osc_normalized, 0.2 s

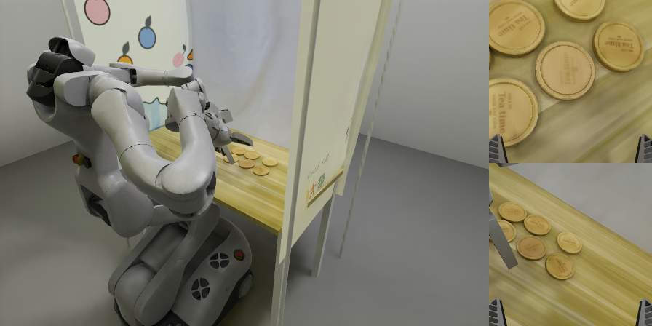R 366 -255 224, 76 4 -65, 35 -87 36, 119. L 507 -96 53, 17 -36 -92, -53 -82 22, 119. Camera -397 -884 766, 67 52 -53, 61 -79 1

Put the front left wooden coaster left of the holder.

[0.000, 0.000, 0.000, 0.000, 0.000, 0.000, -0.98, 0.136, 0.165, 0.003, 0.170, -0.073, -0.028, -0.98]
